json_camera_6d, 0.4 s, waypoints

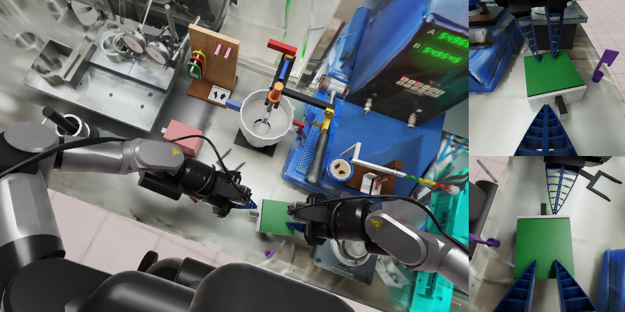R 149 162 821, -58 14 80, 13 -96 26, 26. L 48 135 845, 81 41 43, -33 91 -26, 0. Camera 882, 6 -26 -96
{"right": {"position": [0.149, 0.162, 0.821], "rotation": [-0.807, -0.251, -0.535, 0.127, -0.958, 0.258], "gripper": 0.026}, "left": {"position": [0.048, 0.135, 0.845], "rotation": [0.495, -0.070, -0.866, -0.326, 0.909, -0.260], "gripper": 0.000}}

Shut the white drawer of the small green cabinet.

{"right": {"position": [0.151, 0.162, 0.812], "rotation": [-0.808, -0.255, -0.532, 0.129, -0.957, 0.261], "gripper": 0.026}, "left": {"position": [0.033, 0.131, 0.840], "rotation": [0.501, -0.013, -0.866, -0.383, 0.893, -0.235], "gripper": 0.000}}
